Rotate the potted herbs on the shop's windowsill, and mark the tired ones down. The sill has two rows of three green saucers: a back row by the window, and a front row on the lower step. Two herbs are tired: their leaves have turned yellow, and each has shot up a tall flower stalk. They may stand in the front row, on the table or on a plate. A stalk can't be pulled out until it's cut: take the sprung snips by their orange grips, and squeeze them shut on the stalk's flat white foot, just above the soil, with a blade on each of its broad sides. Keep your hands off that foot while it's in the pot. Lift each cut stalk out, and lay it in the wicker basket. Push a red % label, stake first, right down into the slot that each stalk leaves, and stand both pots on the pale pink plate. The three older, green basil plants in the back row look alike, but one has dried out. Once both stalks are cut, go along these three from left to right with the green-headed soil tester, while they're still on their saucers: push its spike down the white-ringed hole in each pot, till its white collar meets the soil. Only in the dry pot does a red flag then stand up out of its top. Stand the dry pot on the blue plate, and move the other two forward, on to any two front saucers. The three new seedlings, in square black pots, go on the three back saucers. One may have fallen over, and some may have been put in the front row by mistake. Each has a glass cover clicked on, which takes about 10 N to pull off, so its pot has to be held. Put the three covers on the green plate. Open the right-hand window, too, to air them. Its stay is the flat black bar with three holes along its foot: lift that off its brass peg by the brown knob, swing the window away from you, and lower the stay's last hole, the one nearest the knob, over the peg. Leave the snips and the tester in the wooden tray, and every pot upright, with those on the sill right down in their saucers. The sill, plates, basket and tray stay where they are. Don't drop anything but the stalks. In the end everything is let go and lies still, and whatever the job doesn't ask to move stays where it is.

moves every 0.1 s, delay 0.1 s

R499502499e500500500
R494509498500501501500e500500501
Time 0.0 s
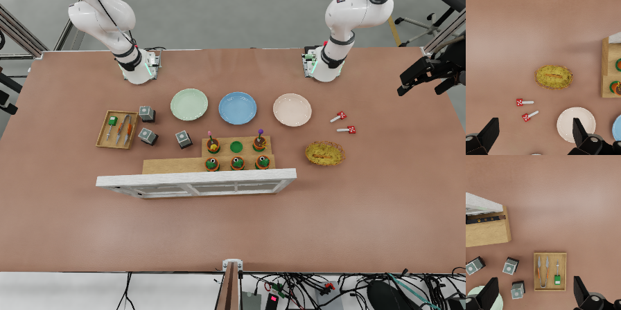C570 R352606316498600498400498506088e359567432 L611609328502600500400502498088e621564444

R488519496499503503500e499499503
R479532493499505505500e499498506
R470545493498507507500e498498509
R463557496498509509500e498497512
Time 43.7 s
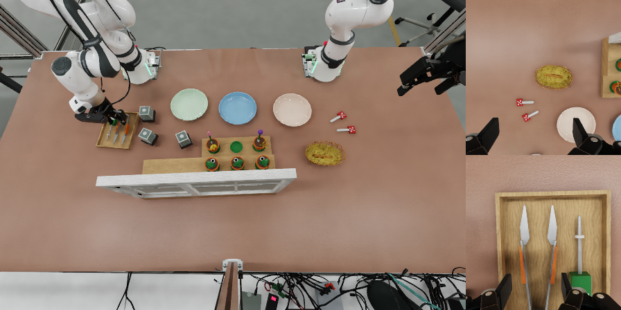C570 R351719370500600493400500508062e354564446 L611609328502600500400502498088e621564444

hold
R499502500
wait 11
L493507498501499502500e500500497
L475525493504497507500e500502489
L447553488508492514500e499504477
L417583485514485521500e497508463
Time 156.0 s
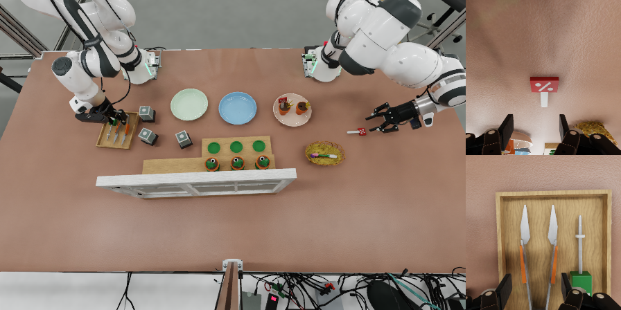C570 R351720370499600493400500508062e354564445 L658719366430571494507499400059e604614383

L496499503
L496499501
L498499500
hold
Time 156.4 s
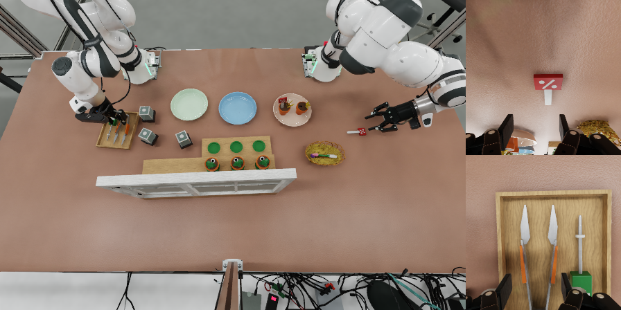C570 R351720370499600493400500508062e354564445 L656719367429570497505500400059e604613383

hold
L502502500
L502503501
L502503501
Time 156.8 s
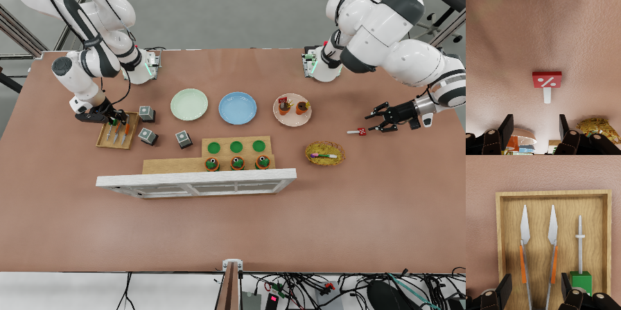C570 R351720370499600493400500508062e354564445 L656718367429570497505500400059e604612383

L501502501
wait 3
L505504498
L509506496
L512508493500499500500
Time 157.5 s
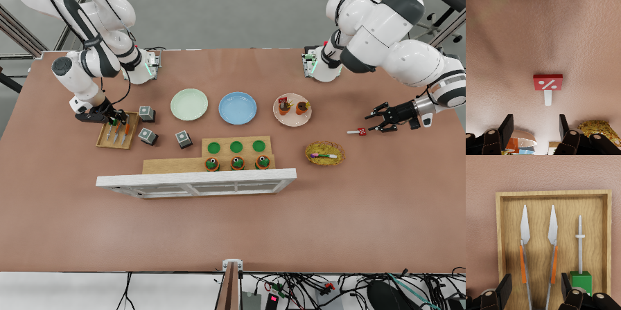C570 R351720370499600493400500508062e354564445 L657719367429571497505500400059e605613383

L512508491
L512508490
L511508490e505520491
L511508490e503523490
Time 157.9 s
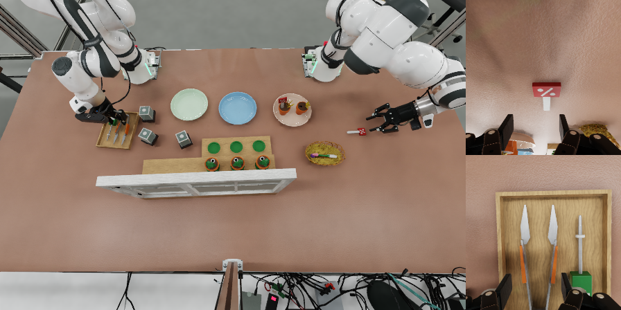C570 R351720370499600493400500508062e354564445 L659721366429570496506500400059e608613382

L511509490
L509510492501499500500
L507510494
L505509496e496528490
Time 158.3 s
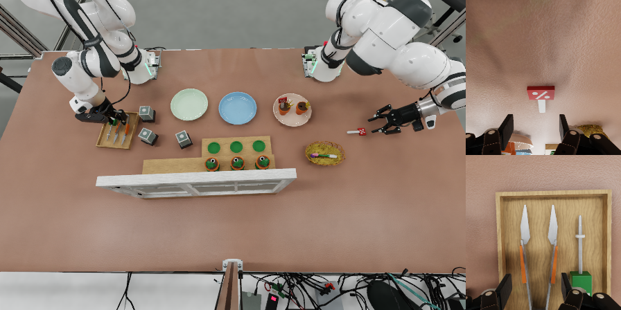C570 R351720370499600493400500508062e354564445 L661721365429570495506499400059e609614382

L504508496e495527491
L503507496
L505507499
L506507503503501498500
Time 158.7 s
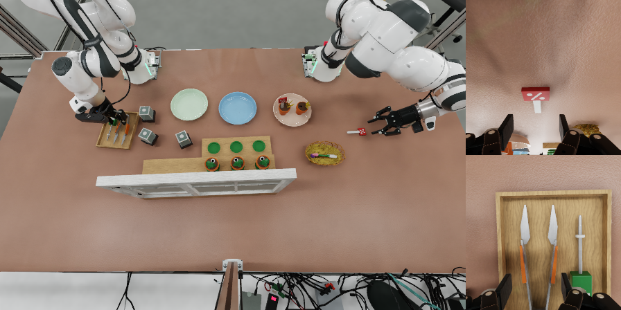C570 R351720370499600493400500508062e354564445 L661722363428569494507498400059e609616381

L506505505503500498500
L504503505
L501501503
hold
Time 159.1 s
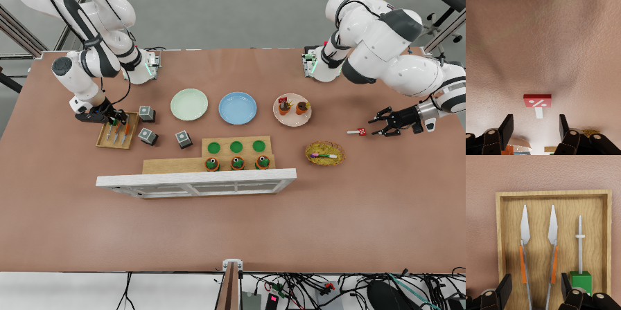C570 R351720370499600493400500508062e354564445 L663724363429570496506501400059e609621379

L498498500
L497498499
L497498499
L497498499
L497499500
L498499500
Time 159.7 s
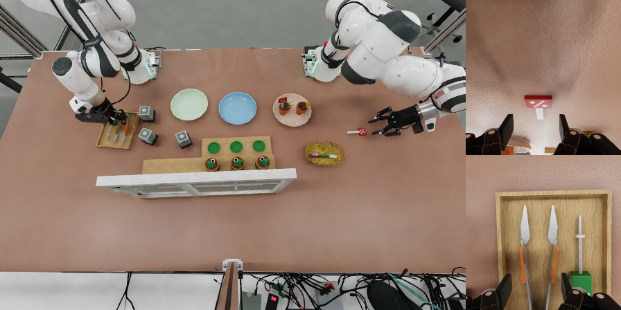C570 R351720370499600493400500508062e354564445 L663724364429571496506501400059e608622379

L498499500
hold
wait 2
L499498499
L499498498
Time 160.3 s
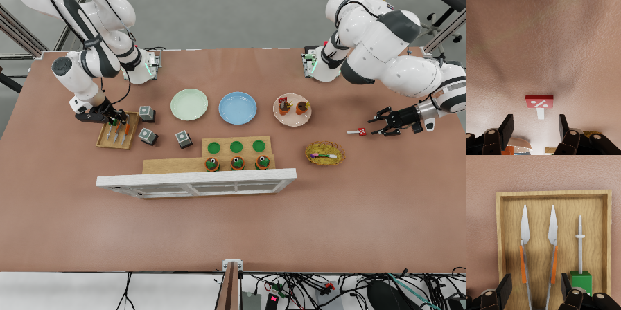C570 R351720370499600493400500508062e354564445 L663724364429571496506501400059e608621379

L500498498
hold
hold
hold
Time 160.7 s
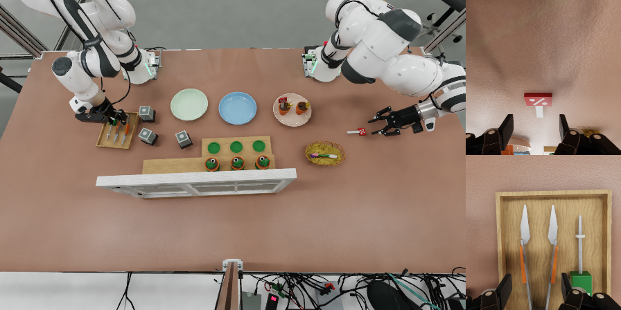C570 R351720370499600493400500508062e354564445 L662723363429570496507501400059e608621379

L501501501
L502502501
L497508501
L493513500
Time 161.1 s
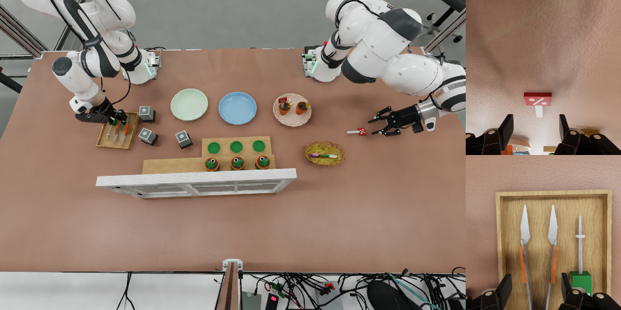C570 R351720370499600493400500508062e354564445 L662723363429570495507501400059e608620379

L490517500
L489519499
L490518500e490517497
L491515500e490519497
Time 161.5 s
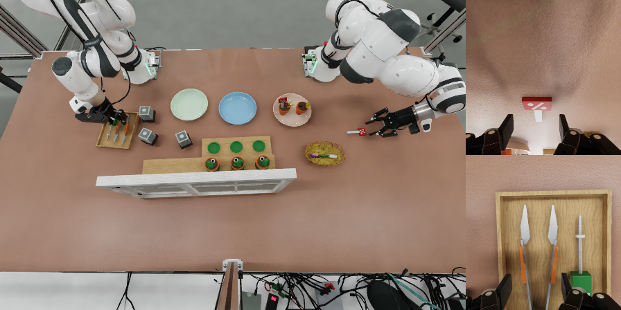C570 R351720370499600493400500508062e354564445 L660726363429570495507500400059e607621379

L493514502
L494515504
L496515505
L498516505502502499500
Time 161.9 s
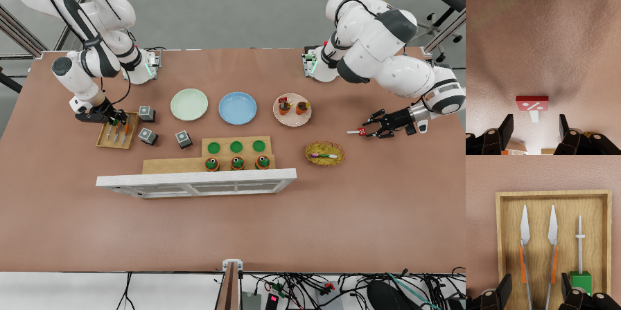C570 R351720370499600493400500508062e354564445 L657727362429570493508499400059e605621380

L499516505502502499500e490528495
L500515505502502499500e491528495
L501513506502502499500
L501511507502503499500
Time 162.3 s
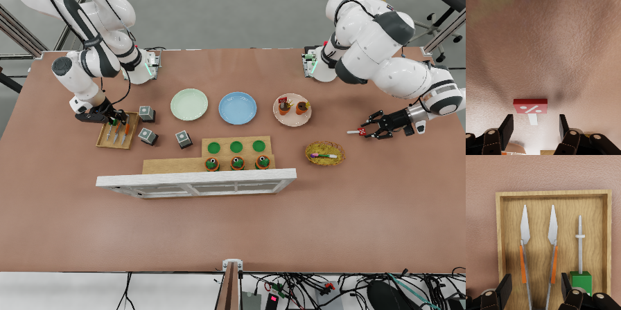C570 R351720370499600493400500508062e354564445 L656729361429570493509498400059e604623380

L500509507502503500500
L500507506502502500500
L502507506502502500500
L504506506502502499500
